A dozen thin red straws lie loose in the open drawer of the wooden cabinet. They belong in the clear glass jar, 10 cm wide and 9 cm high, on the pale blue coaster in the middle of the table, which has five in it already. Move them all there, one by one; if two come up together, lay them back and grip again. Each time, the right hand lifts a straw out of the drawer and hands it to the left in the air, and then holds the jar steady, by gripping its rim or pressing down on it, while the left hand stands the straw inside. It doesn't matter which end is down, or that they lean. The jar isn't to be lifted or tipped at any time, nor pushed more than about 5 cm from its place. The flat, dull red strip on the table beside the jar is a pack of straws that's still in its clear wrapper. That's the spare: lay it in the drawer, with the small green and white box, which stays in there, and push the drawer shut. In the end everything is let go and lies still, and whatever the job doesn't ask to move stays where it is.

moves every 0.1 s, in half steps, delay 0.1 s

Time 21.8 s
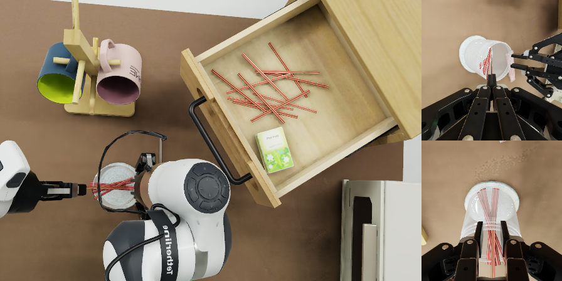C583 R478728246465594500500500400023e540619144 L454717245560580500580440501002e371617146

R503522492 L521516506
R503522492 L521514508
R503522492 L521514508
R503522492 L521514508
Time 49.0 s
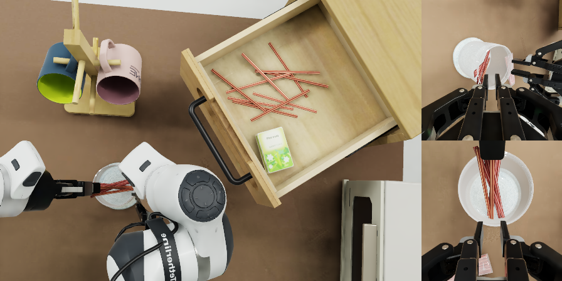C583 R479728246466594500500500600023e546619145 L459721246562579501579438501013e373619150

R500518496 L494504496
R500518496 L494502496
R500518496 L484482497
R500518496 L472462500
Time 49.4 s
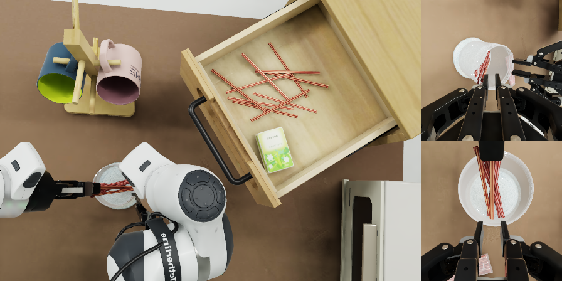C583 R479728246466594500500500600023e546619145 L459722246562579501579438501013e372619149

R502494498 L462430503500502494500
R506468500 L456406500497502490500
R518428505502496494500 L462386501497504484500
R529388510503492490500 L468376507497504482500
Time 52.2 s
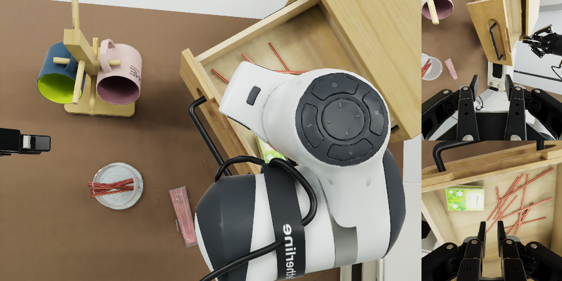C583 R539663273509599512466492594016e552620149 L453653262586551501551414501044e365616146

R592500543501494482500 L500504498
R575500534499496486500
R569512539501496486500
R568524545501496484500
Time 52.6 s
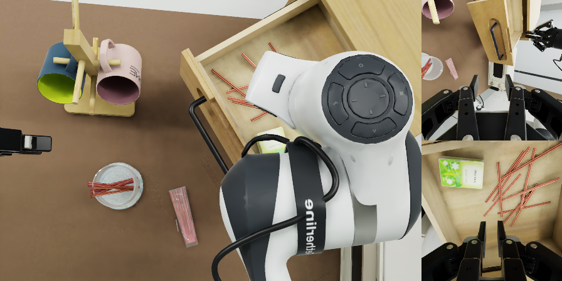C583 R549665278514598512462494592016e554623152 L453653262585552500552415501044e366616146

R573536554503496482500
R558526548503496486500
R544540545503496486500
R531552542505496484500
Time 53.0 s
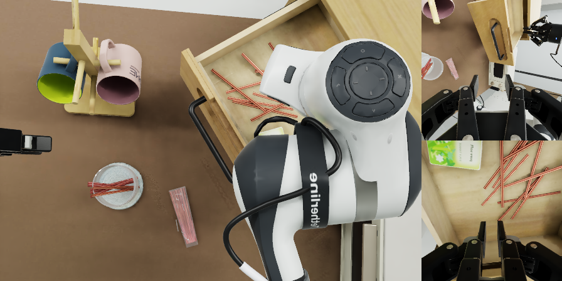C583 R557671283519597512459497591016e555625156 L453654262585552500552415501044e366616146

R525566542505494482500
R519554533505496484500
R516554525503496486500
R516546519503498486500
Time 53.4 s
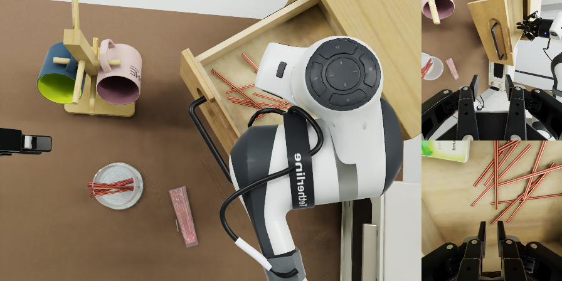C583 R559681288524596514455498589016e556627159 L453654262585552500552415501044e366616146

R515542515503500486500
R515538513505500488500
R513530513505502488500
R515524509505504490500
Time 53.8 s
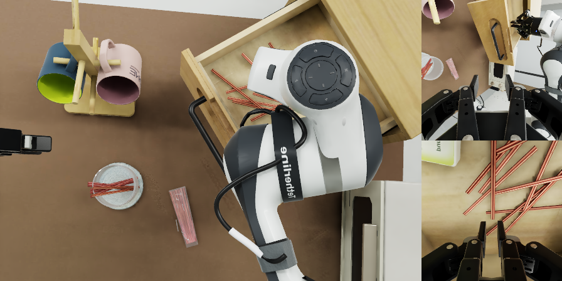C583 R559689290526595514452500588016e556629161 L453654262585552500552415501044e366616146

R515518507505504492500
R513514507505506492500
R514512505503506492500
R514512505503506492500
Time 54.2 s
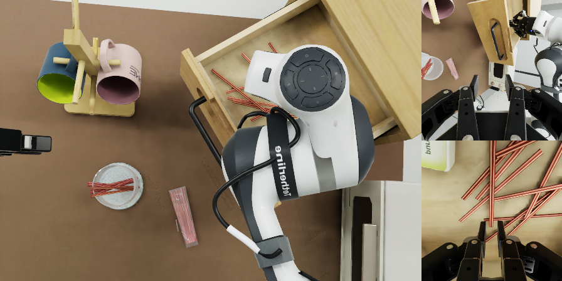C583 R559693291527595515451500587016e556629161 L453653262585552500552415501044e366616146

R513514507506506494500
R513508507506506494500
R513504507506508494500
R512498505506508494500
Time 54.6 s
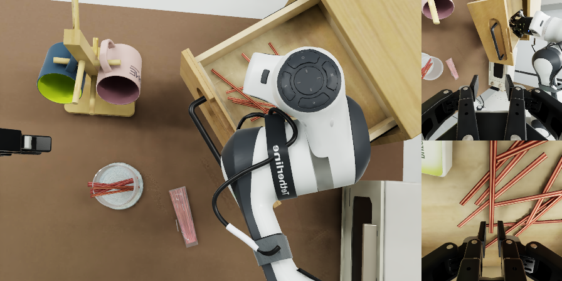C583 R559696291527595514451501587016e556629161 L453653261585552500552415500044e366616146

R512494505506506494500
R512494505506506494500
R514494505506506494500
R512494503504506494500
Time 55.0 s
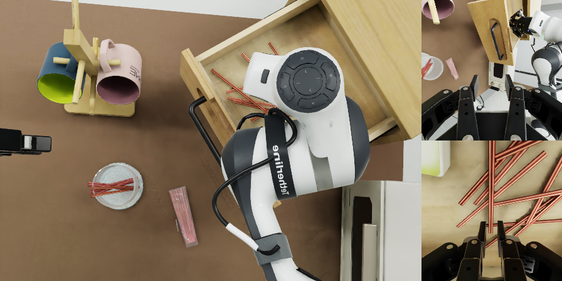C583 R560695292528595515452500588016e556629161 L453653261585552500552415501044e366616146

R506496502502504496500
R502496500
hold
hold
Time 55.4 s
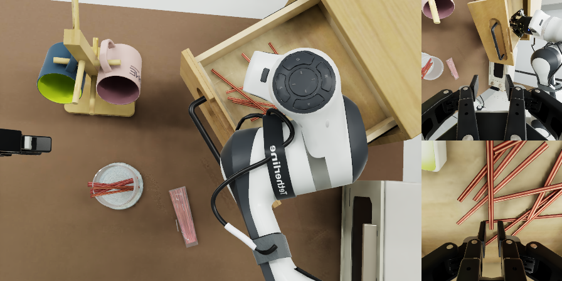C583 R560695292530594516454500589016e556629161 L453654261585552500552415501044e366616146

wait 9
R500508498
R500516498
R500524498
R500530498
R500528500500500500483
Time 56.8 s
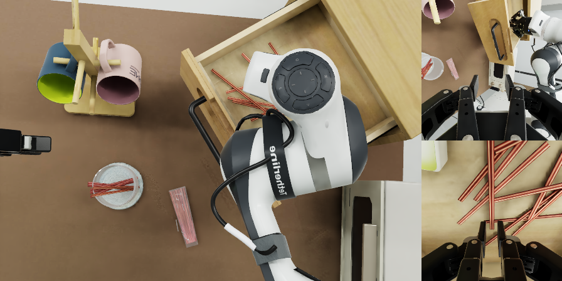C583 R561696291530594515454500589016e556629161 L453653261585552501552415501044e366616145

R500522504502500500483
R500516506502500500484
R500512506
R498512506
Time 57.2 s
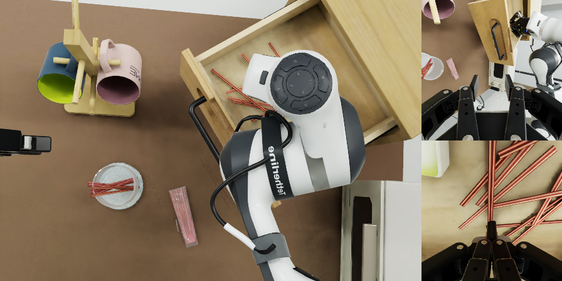C583 R561697291530594514454501589000e556629161 L453653261585552501552415501044e366616145

R498512506
R498512506
R498512504
R500510502
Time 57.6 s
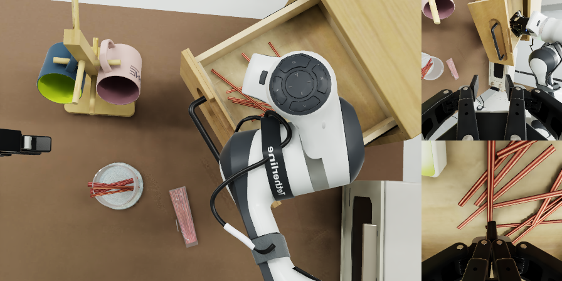C583 R561697291531594515454500589000e556629161 L453653261585552501552415501044e366616145

R500510502
R500480498
R500452494
R500452494
R499424486498504506500
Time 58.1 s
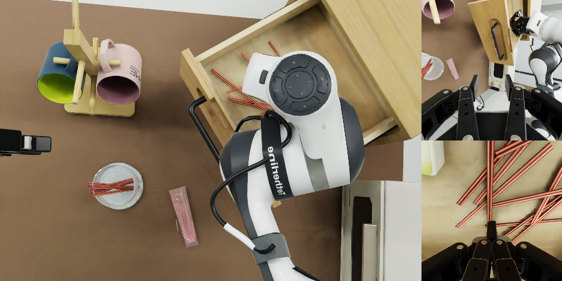C583 R561696292531594517454499589000e556629161 L453653261585552501552415501044e366616145

R498404474497506510500
R495392464495508514500
R484386455495510518500
R474388450494510521500
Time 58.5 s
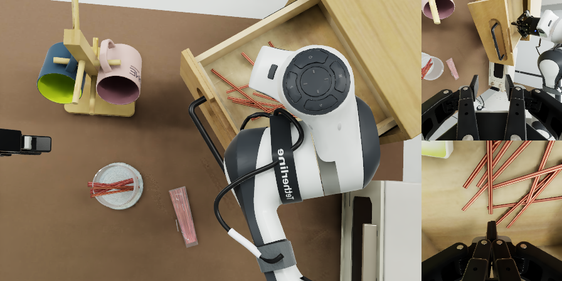C583 R561685290528595516459496591000e555627159 L453653261585552501552415501044e366616145

R466392447492510523500
R468418456493506519500
R450436458493506519500
R430450457491508519500
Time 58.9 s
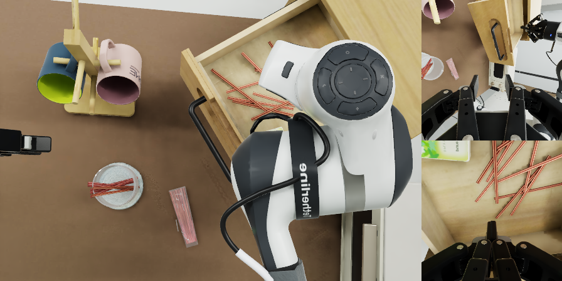C583 R558673286522596515463494593000e555625156 L453653261585552501552415501044e366616145

R412454451492510521500
R424458458493508519500
R420462458493508519500
R414468457491510519500
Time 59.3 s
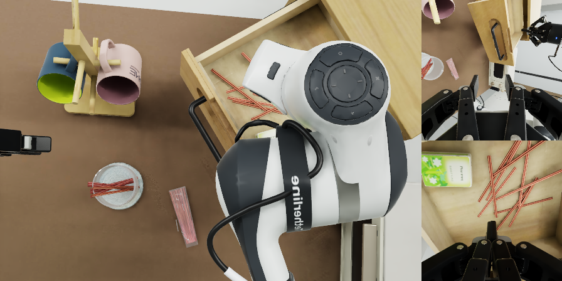C583 R547670282516598513468493595000e553625156 L453653261585552501552415501044e366616145

R404472453492512521500
R419474460491508517500
R416474458491508519500
R414474457491510519500
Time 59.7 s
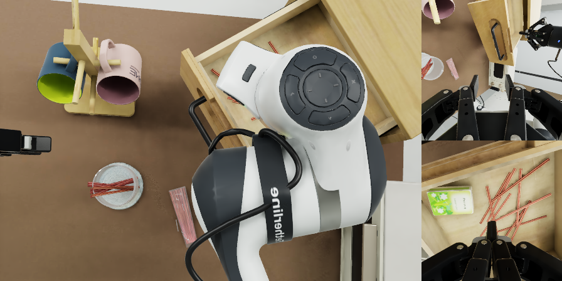C583 R537670279510599511474492596000e552624155 L453653261585552501552415501044e366616145

R404474453492510521500
R422474458491508517500
R420476456491508517500
R416478455489508517500
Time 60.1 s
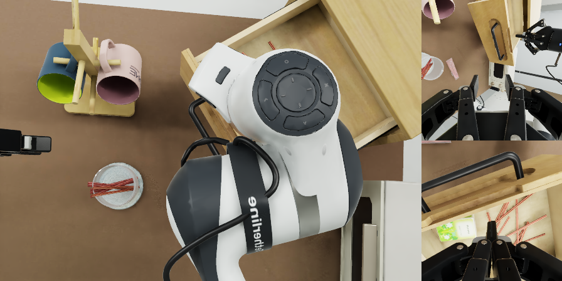C583 R524670276502600509481492598000e550624155 L453653261585552501552415501044e366616145

R406480451489510519500
R422480456491506517500
R420484456491506517500
R416490455489508517500
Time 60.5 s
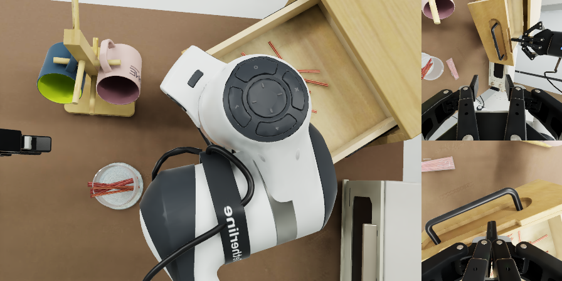C583 R513670273496600507486493599000e548624154 L453653261585552501552415501044e366616145

R408494451489510519500
R424492458491506515500
R423494460491506515500 L512506499
R423496462493508517500 L520512500
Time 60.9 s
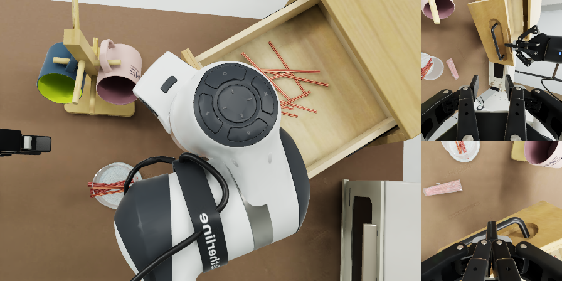C583 R501672268490599503493496600000e546624154 L453653261585552501552415501044e366616145

R421498464493508517500 L526516500
R433496469495506514500 L524516500
R444494472495504512500 L526518502
R450490474497502512500 L528518504
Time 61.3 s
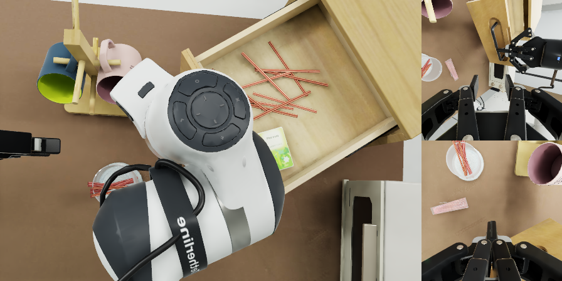C583 R493674266485599501498498600000e545624154 L456655261585553501553415500044e366616146

R456490475497502510500 L528518504
R460488477497500510500 L526518504
R468486478499500508500 L518514505
R476482482499498508500 L516512505
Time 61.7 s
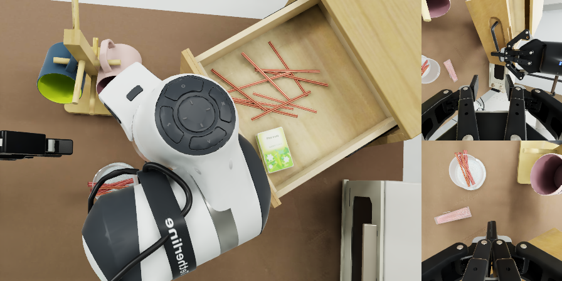C583 R487676265482598500500500600000e544624154 L460658261585553501553415500044e367617147

R483480483498498506500 L516510505
R487478483498496506500 L518510505
R487478485500496506500 L520512504
R487478485500496506500 L520512504
